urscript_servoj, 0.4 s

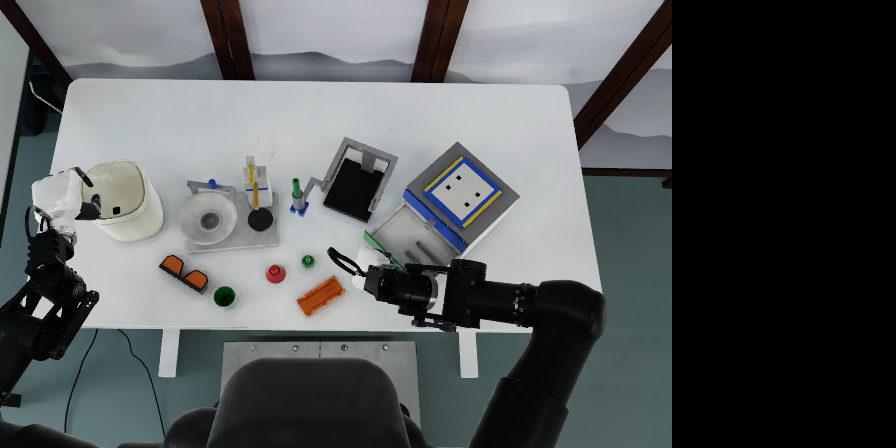R joints 80 -28 -14 101 -112 37 -10, 342 -157 70, -29 -34 -89, 48 76 -44, 30, tips -55 124 177, -62 178 194, -61 125 142, -81 131 131, -100 135 121. L joints -28 54 -52 -91 95 3 37, 505 414 186, 55 -33 -77, 82 40 41, 15, tips 44 114 194, 51 159 205, 49 121 147, 71 121 140, 92 120 134. Camera 59 -41 1165, 36 -1 -93, 0 -100 1
servoj([1.4021, -0.4839, -0.2421, 1.7649, -1.9471, 0.6516, -0.1809]) # right
rq_move(171) # right
set_thumb([-0.055, 0.124, 0.177]) # right
set_index([-0.062, 0.178, 0.194]) # right
set_middle([-0.061, 0.125, 0.142]) # right
set_ring([-0.081, 0.131, 0.131]) # right
set_little([-0.100, 0.135, 0.121]) # right
servoj([-0.4807, 0.9500, -0.9063, -1.5805, 1.6641, 0.0498, 0.6390]) # left
rq_move(216) # left
set_thumb([0.044, 0.114, 0.194]) # left
set_index([0.051, 0.159, 0.205]) # left
set_middle([0.049, 0.121, 0.147]) # left
set_ring([0.071, 0.121, 0.140]) # left
set_little([0.092, 0.120, 0.134]) # left

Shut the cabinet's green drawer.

servoj([1.5089, -0.1478, -0.5747, 1.7430, -2.2642, 0.7927, -0.2286]) # right
rq_move(156) # right
set_thumb([-0.055, 0.125, 0.176]) # right
set_index([-0.062, 0.177, 0.194]) # right
rq_move(219) # left
set_thumb([0.044, 0.113, 0.194]) # left
